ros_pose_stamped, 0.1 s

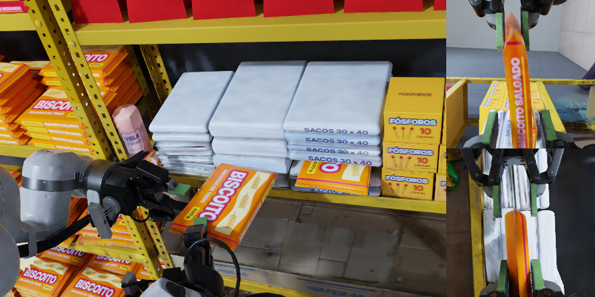R 270 112 408, 96 28 -9, 10 -1 99, 23. L 348 172 397, -21 -98 1, -10 1 -99, 42. Camera -251 -203 1042, 72 33 -62, 25 -95 -20
right_pose: {position: {x: 0.2702, y: 0.1123, z: 0.4076}, orientation: {x: 0.457, y: 0.582, z: 0.546, w: 0.393}}
right_gripper: {position: 0.0233}
left_pose: {position: {x: 0.3483, y: 0.1718, z: 0.3967}, orientation: {x: -0.037, y: -0.703, z: 0.702, w: 0.110}}
left_gripper: {position: 0.0418}

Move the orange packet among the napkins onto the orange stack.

right_pose: {position: {x: 0.2703, y: 0.1123, z: 0.4077}, orientation: {x: 0.457, y: 0.582, z: 0.546, w: 0.393}}
right_gripper: {position: 0.0004}
left_pose: {position: {x: 0.3452, y: 0.1437, z: 0.3942}, orientation: {x: -0.044, y: -0.702, z: 0.701, w: 0.118}}
left_gripper: {position: 0.0414}
